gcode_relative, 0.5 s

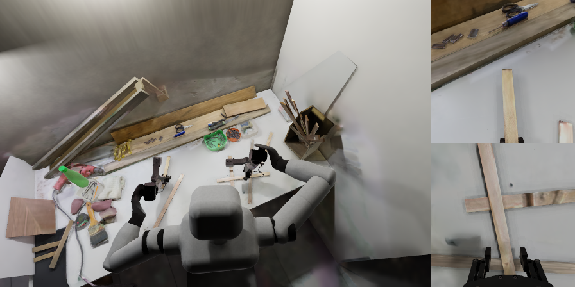R 387 -194 52, 3 18 -98, 99 -14 0, 44. L 424 293 43, 64 -10 -76, -17 -98 -1, 20. Camera -118 2 1311, 51 -3 -86, -9 -100 -2

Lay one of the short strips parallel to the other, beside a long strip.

T1 G91 G1 X-1.2 Y1.6 Z-4.0 A-1.5 B0.2 C7.7 S43.9
T2 G91 G1 X-1.7 Y5.8 Z-8.0 A0.2 B0.2 C6.0 S8.4
